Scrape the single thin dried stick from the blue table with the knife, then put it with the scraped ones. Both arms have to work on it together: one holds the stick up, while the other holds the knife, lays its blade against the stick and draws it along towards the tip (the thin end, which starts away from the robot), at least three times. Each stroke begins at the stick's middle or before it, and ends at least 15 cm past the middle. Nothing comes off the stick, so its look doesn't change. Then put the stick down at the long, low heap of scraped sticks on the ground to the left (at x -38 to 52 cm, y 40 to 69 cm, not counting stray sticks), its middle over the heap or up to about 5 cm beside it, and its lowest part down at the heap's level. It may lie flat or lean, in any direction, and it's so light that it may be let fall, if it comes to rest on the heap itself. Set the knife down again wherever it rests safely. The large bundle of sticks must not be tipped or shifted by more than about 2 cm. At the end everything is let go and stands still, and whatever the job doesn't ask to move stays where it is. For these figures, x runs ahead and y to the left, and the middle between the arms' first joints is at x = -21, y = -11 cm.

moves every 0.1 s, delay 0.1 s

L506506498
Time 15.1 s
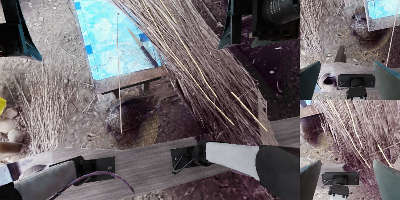C573 R559570310496589546599499510087 L432570295494588547599500513087

L511513495501500500500
L519519492504500501494
L525519488506500501494
L527520485506499501493
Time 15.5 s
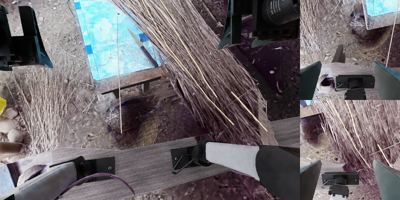C573 R559570310496589546599499510087 L437578293495588547599500510082

L526522486506498501500
L525525488505497501494
L525526488505497501500
L524526488505496501494
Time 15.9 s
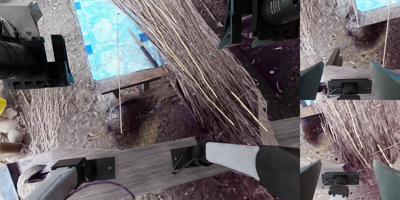C573 R559570310496589546599499510087 L447588288496586550600500508075

L524525488505496501500
L523525489506496500494
L523525489506495500495
L522525489506495500493
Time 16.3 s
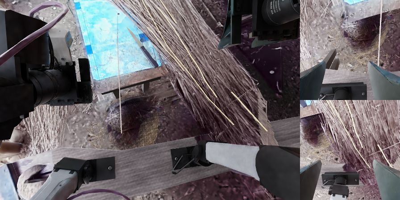C573 R559570310496589546599499510087 L457598284496585553600501505067

L522525490506495501500
L521525491506494501494
L521525492506494500500
L521525493507493500494
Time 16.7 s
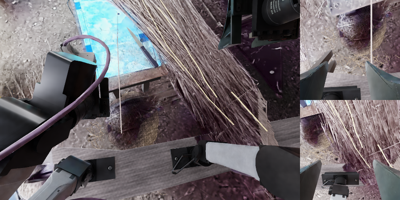C573 R559570310496589546599499510087 L466609279496583555600502503060

L519522494507493500500
L512514497507493499500
L509510500507493499500
L509509500506494499500
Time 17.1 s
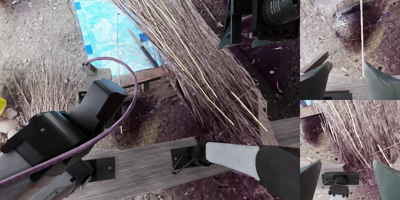C573 R559570310496589546599499510087 L472617276495581558600502505056

L510509499505496500500
L508508500505496500500
L506507501505496500500
L503503503504496500500
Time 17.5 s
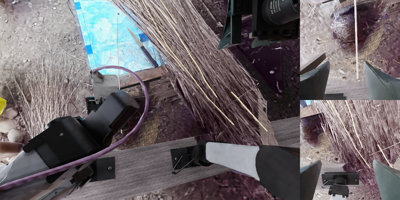C573 R559570310496589546599499510087 L476620274495580560600502506056

L503502503504497500494
L504503503504498499494
L505504501503498500500
L504505501503498500500
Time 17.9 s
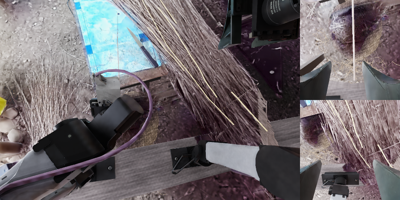C573 R559570310496589546599499510087 L477622274494579561600502507050

L504503501503498500500
L502501502503498500500
L501499503503498500500
L500498504503498500500
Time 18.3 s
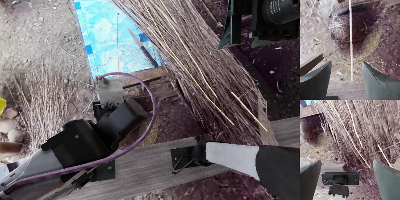C573 R559570310496589546599499510087 L478623273494579561600502508050

L500498503503499500500
L500498503
L500498503
L500498503
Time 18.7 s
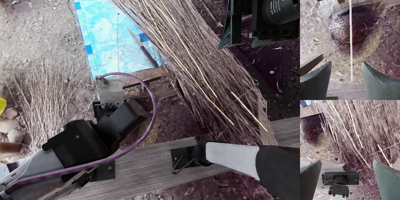C573 R559570310496589546599499510087 L478623274493578562600502508050

L500499502
hold
hold
hold
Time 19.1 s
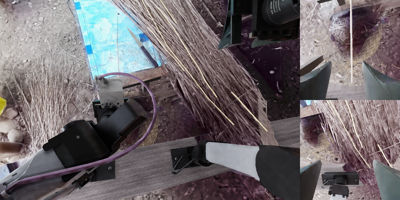C573 R559570310496589546599499510087 L478623274493577563600502508050

hold
L501508501500500499494
L502516501500499499494
L501525501499499501488
L500531501499499501491
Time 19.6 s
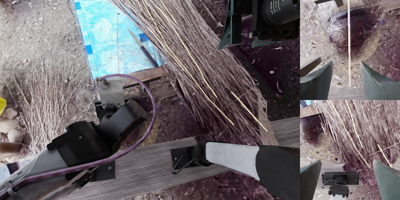C573 R559570310496589546599499510087 L479627275494576564600500509041

L500530500498499502489
L498527499498499502494
L499516500498499501490
L498508499499499501493
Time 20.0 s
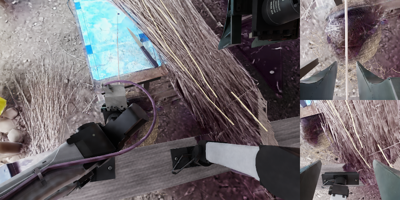C573 R559570310496589546599499510087 L480636276493577564600501510026

L499503499
L499502499
L499502500
hold
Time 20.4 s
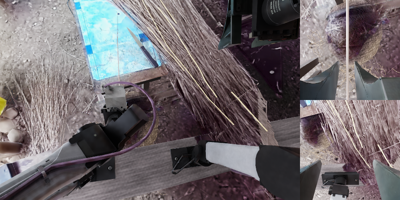C573 R559570310496589546599499510087 L480636275493577564599501510024

L499502500499500501492
L499501500499500501492
L499501500499500501495
hold
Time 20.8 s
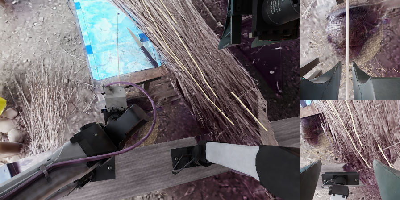C573 R559570310496589546599499510087 L479636275492577563599501510017

hold
hold
L501499500500500500484
L501499500500500500484
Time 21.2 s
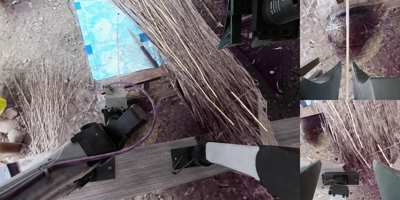C573 R559570310496589546599499510087 L479637275492577563599502510005

L501499500500500500495
hold
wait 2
L500486501
L500474500
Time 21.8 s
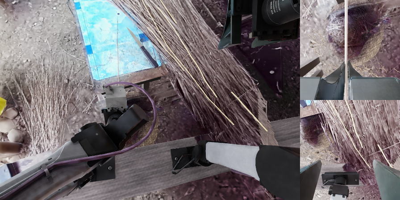C573 R559570310496589546599499510087 L478636275491578562599504510003

L503460503
L506451507504501495498
L505448508504501495498
L504464506503501496498
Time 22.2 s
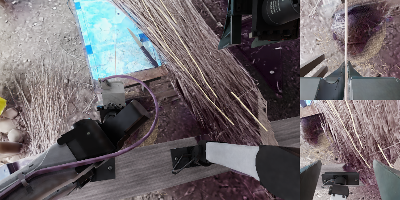C573 R559570310496589546599499510087 L478622275490578562599504510002

L494470508502503497498
L482472509501505499498
L485474508501506499498
R494506506 L482480509501509500498
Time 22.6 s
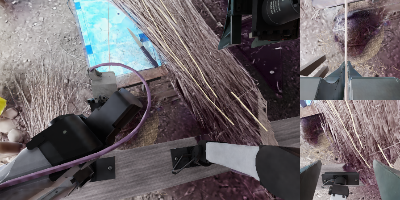C573 R559570310496589546599499510087 L473615278490577563599503512002

R488512512 L475488510500510502498
R481519519 L468491512500512502498
R478522523 L468495512500514502498
R477525524 L469500510499516503498
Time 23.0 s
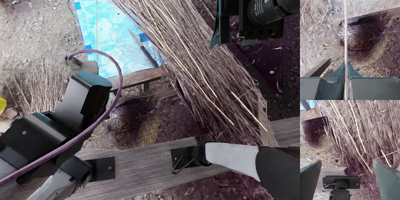C573 R552577316494589546599500514087 L460611283490576564599504511002

R478526524499503500500 L470504509498518504498
R478525524499504500500 L471505509498519503498
R478525524500504500500 L472504510499519503498
R477525524500503500500 L473505512499520502498
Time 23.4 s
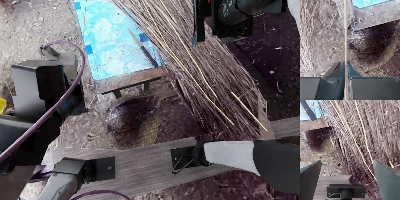C573 R545584323494589546599500514087 L447611286490577563600508506002

R478526523500503500500 L474504514499520502498
R477526523500502500500 L473501516501519502498
R476526523500501500500 L473494519504519502498
R474526521501499500500 L471488522506518502498
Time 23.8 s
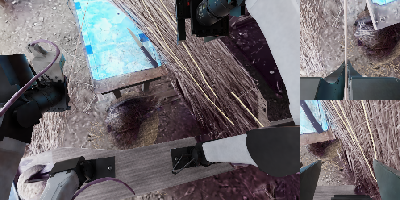C573 R536593331493589546599500514087 L435616288495581559600509497002

R474526520502498500500 L470487524507518503498
R473526518503496501494 L469488524507517503498
R472527517504495501494 L468488523507516503498
R470528513505492502489 L467487524507516503498
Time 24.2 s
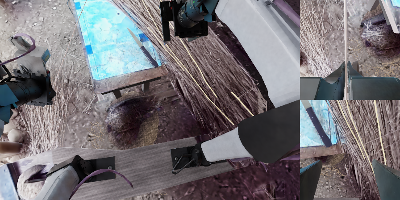C573 R527601338489586550598501520082 L423615293499581559599510488002

R468528510505489502492 L466487524507515504498
R467527506506485503488 L466488524507515504498
R468525504507482503492 L469489522507514503498
R476519500505484502495 L478489518507512502498
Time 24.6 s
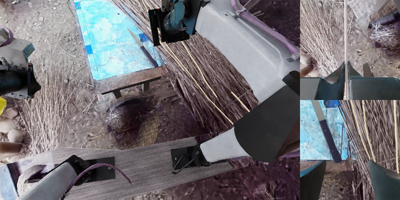C573 R517610342480581556595502531067 L410615299502580560597513480002

R479514498504485501491 L487490514506510502498
R480509500505487502491 L493490511506509501498
R480508500506487502495 L494490510505507501498
R483508499505489502500 L494491509505506500498
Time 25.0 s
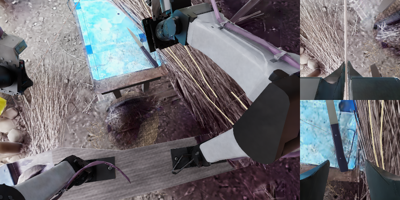C573 R512615342472577557591501542059 L406614301504580560596515474002

R485506499504490501500 L495491509505505500498
R489502499503492501500 L497492507505505499498
R490501500503493501500 L500492507505504499498
R489502500503493501500 L501492507505504499498
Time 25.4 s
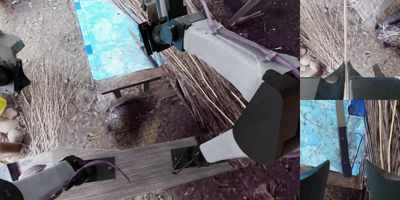C573 R509617342468575557588501548059 L404614301505579561595515473002

R488503500503493501500 L501492507505503499498
R487504500503492502500 L501492507505503499498
R490504500502494501500 L501493505504503499498
R493503499501495501500 L500495504503502500498
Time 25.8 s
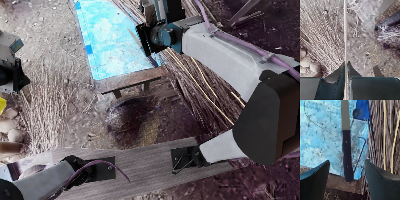C573 R507618342464573558585501552059 L405613302507578563595515471002

R494502499501496500500 L500497503
R495502500501497500500
R495501500501497500500
R495501500
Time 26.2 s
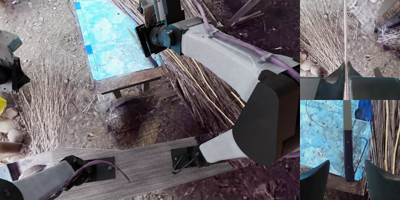C573 R506618342464573558585500553059 L405612303508577564594515470002

R496502500
R498502500
R499502500
hold
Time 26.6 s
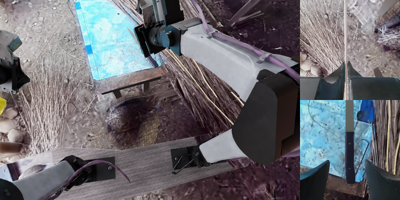C573 R505618342462573557584500555059 L405612303508577564594515471003

hold
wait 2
R498506503500500500494
R497512506500500501494
R496520508499499500493
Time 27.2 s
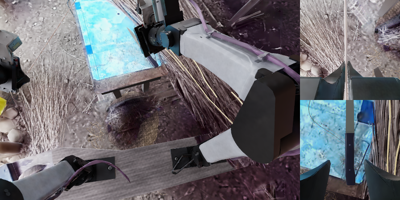C573 R504619344462572558584500555054 L405612303507577564594515471003

R496525509
R495526510499499500494
R495525511
R496521508
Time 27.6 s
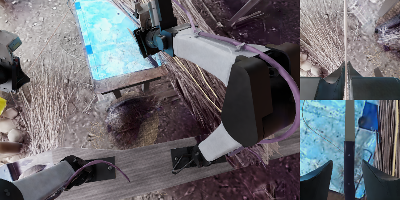C573 R502628348461572557583501556047 L405612303507577564594515471003

R497518507
R499510504499499500493
R500504502500499500493
R500503501
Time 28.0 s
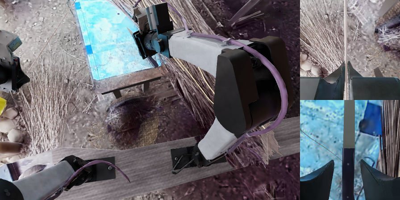C573 R502632349460572557582500557041 L405612303507577564594515471003

R501503501
R501503501
R501503501
R501502501499501500493
R501503501499501500493
R501502500
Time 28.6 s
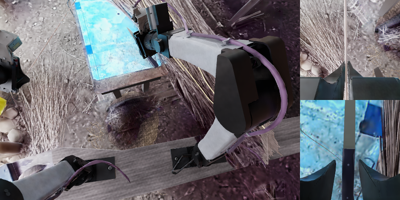C573 R501632349460572557582500557035 L405612303507577564594516471003

R500502500
R500502500
R500502500
R501502500499500500465
R501502499499500500466
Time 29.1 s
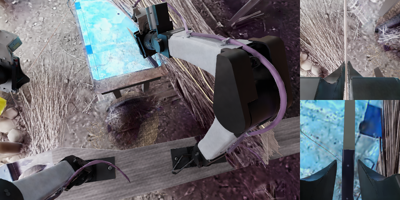C573 R501632350460572557582500557020 L405612303507577564594516471003

R500502498499500500481
R500502498499500500480
R500502498499500500480
R501489498
